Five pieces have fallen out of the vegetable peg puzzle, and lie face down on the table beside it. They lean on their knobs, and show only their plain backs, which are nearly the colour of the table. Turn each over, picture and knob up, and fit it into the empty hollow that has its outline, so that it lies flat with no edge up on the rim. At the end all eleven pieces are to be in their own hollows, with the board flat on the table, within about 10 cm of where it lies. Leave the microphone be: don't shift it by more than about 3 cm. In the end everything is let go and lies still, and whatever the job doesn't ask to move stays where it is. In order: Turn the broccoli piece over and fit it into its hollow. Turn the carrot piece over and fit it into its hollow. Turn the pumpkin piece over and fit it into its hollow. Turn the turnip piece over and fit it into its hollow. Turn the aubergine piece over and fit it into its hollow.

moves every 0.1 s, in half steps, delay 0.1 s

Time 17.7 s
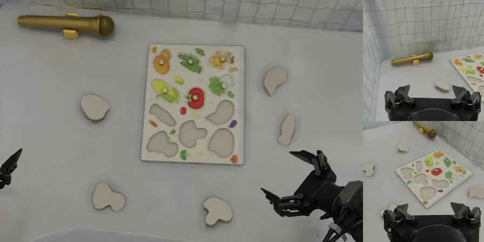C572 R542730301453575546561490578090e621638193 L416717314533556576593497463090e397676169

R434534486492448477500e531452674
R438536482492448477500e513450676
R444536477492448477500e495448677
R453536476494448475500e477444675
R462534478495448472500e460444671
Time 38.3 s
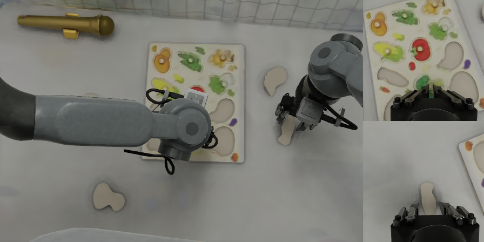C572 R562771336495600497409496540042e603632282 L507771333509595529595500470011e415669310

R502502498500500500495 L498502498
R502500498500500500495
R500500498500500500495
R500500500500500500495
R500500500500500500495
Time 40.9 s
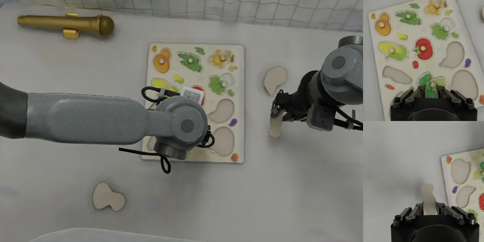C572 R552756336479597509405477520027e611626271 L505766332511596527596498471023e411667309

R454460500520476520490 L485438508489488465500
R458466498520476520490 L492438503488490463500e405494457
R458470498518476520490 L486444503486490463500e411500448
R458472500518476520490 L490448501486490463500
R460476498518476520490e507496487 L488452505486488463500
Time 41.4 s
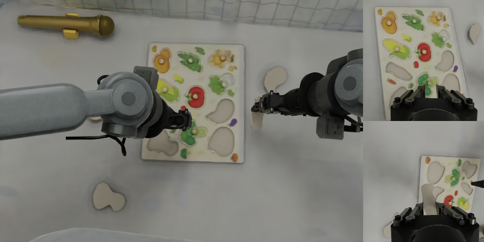C572 R540746338458589519409459492027e616624264 L502753333537591518592466482023e389663300

R464478498520476520490e503494492 L490454503486490463500
R470480499520476520490 L488458505486490463500
R472482501518476520490 L488460505486488463500
R478488502518478518490 L491464507487488465500
R476488502520478518490 L491466509487488465500
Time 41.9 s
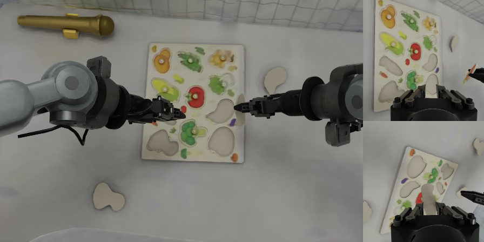C572 R529740337437575522424446464027e617625262 L499743332564576512577436497023e373661289

R476488502520476520490 L497468510489488465500
R478490502518476520490 L497470512487488465500
R478494504518476518490 L505472510487490465500
R474494503518476518490 L508476515487488465500
R474494503518474518490 L515484511487488465500
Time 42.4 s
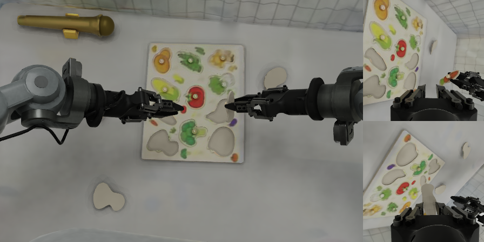C572 R524736338420558519444443440027e616630264 L500735334584553510552415513023e368663281

R476496500520474518490 L517490510487488465500
R476496502520474520490 L519494508487490465500
R478500500518476518490 L517496510487490467500
R484504504511486509490 L511498509492492481500
R484502502509486509490 L509498507492494483500
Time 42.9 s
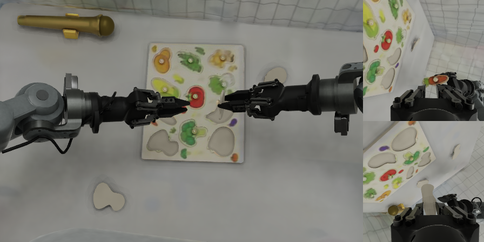C572 R519734338409541510468447421027e611637272 L503733335595528513523407527023e370670278

R482494502513482513490 L513492511492494477500
R484500504513484513490 L513500507492494479500
R482500502511484513490 L511500507494494484500
R482500502511484513490 L513496507497496488500
R482500504509488509490 L513494507499498492500
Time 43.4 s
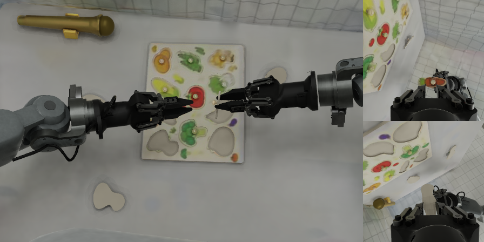C572 R517732337405530501485454413027e606644276 L506732336598513517507406534023e374675278

R486500503504494504490 L507494505e505496512
R490500503 L503494506e501492510
R492498503 L502496504
R492498503 L503496506
R492498501 L502496504
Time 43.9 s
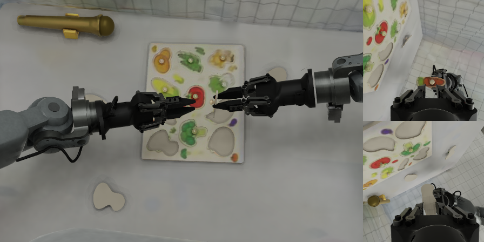C572 R516733338404528498489456411027e604646279 L507732336598511517505406535023e375676279

R494498501 L502496504
L502496504
L502496502
hold
hold
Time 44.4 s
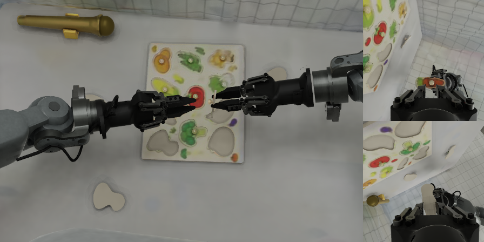C572 R515732338404528498490456411027e603646279 L507732336598511517504406534023e375676279

hold
L514498503
L524498504
L524498504502500498500
L518502504
L515504505
L514504501
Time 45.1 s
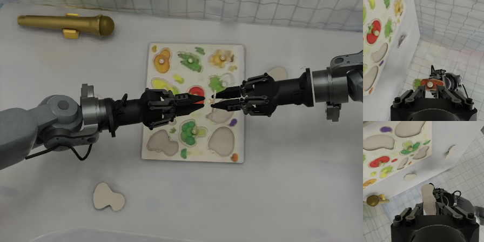C572 R515732338404528498490456411027e603646279 L512731337598510517504406533023e378678281

L510502503
L510502503
L510502503
L512502503500498498500e509496513
L508502503e507494513
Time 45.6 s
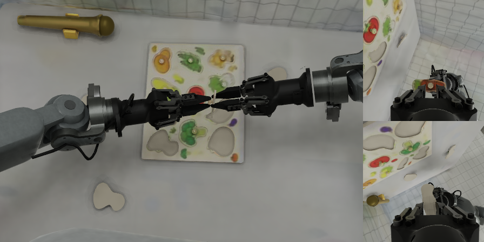C572 R515732338404528498490456411027e603646279 L515731338598509518503406533023e380679282

L504506498500502500477
L498506498500500502477
L500502498500500500486
L500500498500500500491
L500500498500500500491
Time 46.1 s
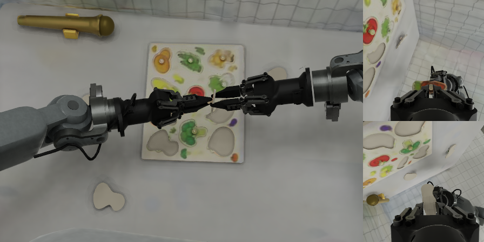C572 R515732338404527498490456411027e603646279 L516732338598509518503406533010e380678283

L500500498500500500491
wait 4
R502502500500500500517
R502502500500500500517
R502502502500500500513
hold
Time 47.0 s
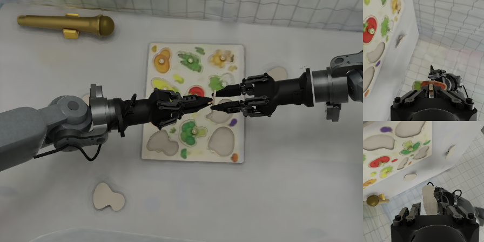C572 R515732338404528498490456411040e603646279 L516732338598509518503405533010e380678283

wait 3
R502496500
R504496502
R516494498 L486502497
R526492499 L470504497
R532492497 L458514498505506510491
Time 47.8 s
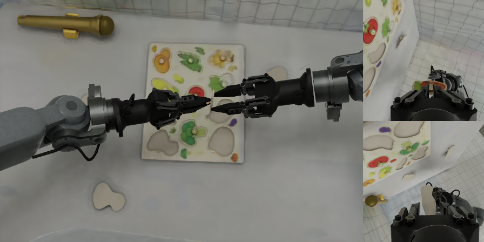C572 R515732337404527496491456411042e604646279 L514732338598509518503405532010e380677283

R531492493 L456522500510512519491
R525492486500502500483 L455524510514514525491
R520494480500502500483 L459526512515516527491
R516496478500502500487 L467530509515518529491e497460528
R514496481 L469528511517518529491e501458532
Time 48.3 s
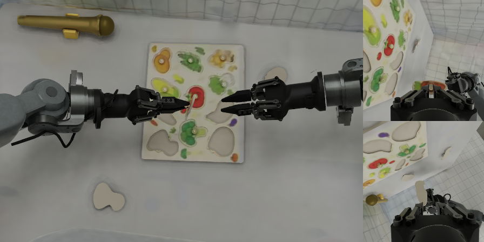C572 R520730334404527497490456411027e606645276 L503739338596527508524405521010e376670285

R510496483 L473530509517518529491
R510496483 L475532508517518529491
R508496483 L481530508517518529491
R506498483 L485526510517518529491
R505498491 L486524505517518529491e516460537
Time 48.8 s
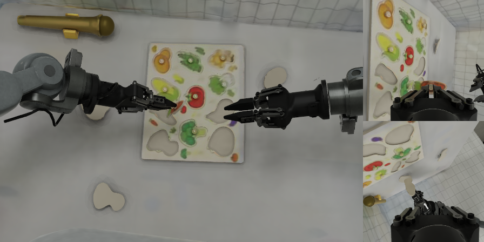C572 R521730330404527497490456411025e609643273 L496748340586551499551414501010e377663291

R506498495 L490522503517518529491e518456540
R506500499 L490524503517520529491
R506500499 L492522503517520529491
R506500499 L494522501517518529491
R508500499 L498520500517520527491e532460539
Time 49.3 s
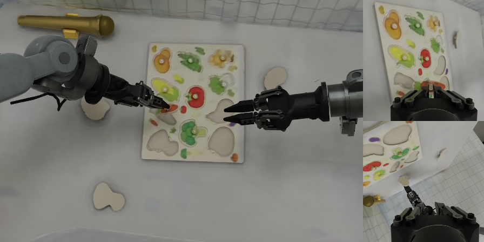C572 R521729330404527497490456411025e610643272 L492755342569572496570432480010e381655299

R506500499 L500520498515520527491e538454542
L494520503517520530491
L496518500517518529491
L500516496517518529491
L500516496515520529491e552458539
